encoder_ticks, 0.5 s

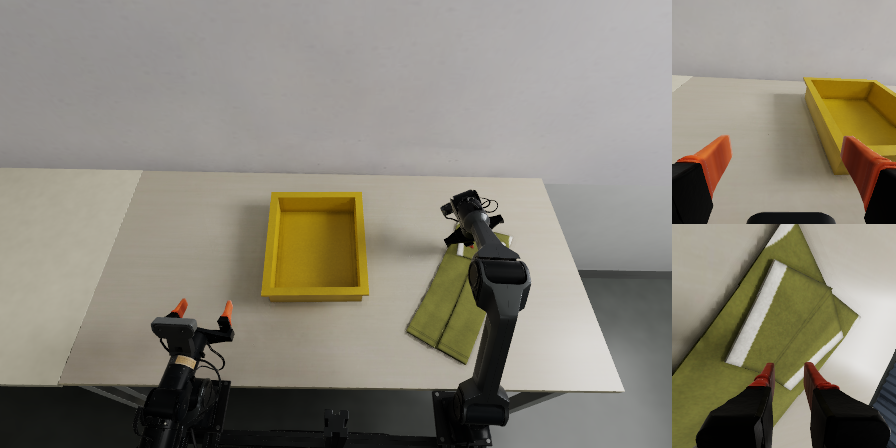R joints -10 129 -98 -28 64 -3, 458 -397 68, 10 -43 -90, 27 -86 44, 28. L joints -3 -1 1 -1 19 -5, 178 298 173, 97 -3 -23, -2 -100 7, 100. Camera -138 0 996, 56 1 -83, 5 -100 2
1933,3514,936,1728,2775,2019,28,2016,2039,2060,2041,2264,1995,100

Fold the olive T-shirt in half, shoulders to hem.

1855,3607,765,1847,2754,1586,36,2016,2039,2060,2041,2264,1995,100
